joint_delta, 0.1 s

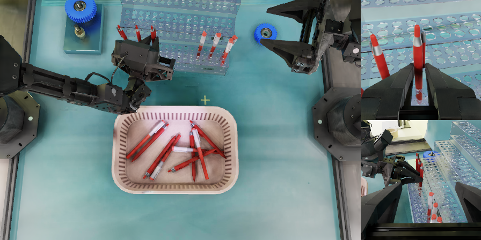R joints -46 -40 64 -64 -34 56, 145 -182 269, 26 96 -12, 96 -26 1, 63. L joints 2 23 29 93 67 -141, 201 62 101, 93 -25 -28, -26 -96 0, 11. Camera -161 6 793, 21 -2 -98, 0 -100 2

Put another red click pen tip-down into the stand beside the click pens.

R500500500500500500501 L500500500499500502489
